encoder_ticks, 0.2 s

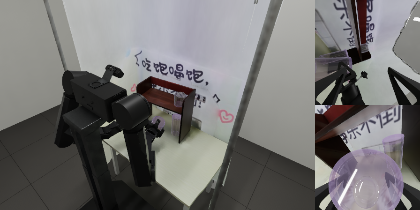R joints 0 8 40 -88 -31 -17 -6, 402 -7 158, 92 35 -17, 27 -89 -37, 87. L joints -21 -12 -18 95 85 -40 3, 298 102 255, 86 -38 35, -37 0 93, 100. Camera -409 -674 1050, 64 52 -56, 63 -77 0
2053,2139,2507,1047,1690,1849,1985,87,1807,1913,1842,3123,3013,1598,2080,100

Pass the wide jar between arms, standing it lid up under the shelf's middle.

2014,2111,2542,1098,1773,1782,2034,47,1807,1913,1842,3123,3013,1598,2080,100
